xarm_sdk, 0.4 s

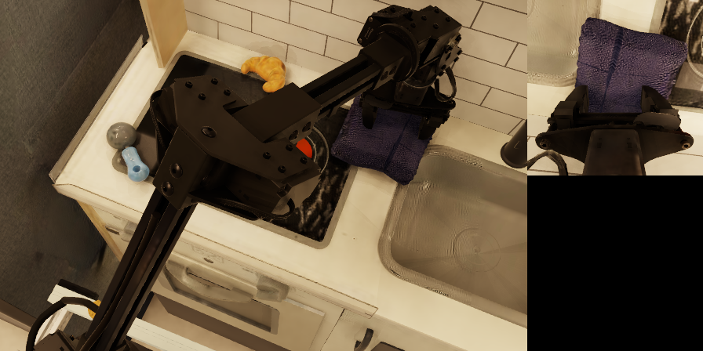R 397 -159 32, 5 0 -100, -17 99 -1, 56. Camera 19 -153 565, 41 18 -89, 40 -92 0
arm.set_servo_cartesian([397.2, -159.5, 31.7, -179.4, 2.6, -170.4])
arm.set_gripper_position(850)

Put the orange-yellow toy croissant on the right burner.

arm.set_servo_cartesian([397.3, -123.4, 67.1, -179.2, 3.6, -177.8])
arm.set_gripper_position(752)
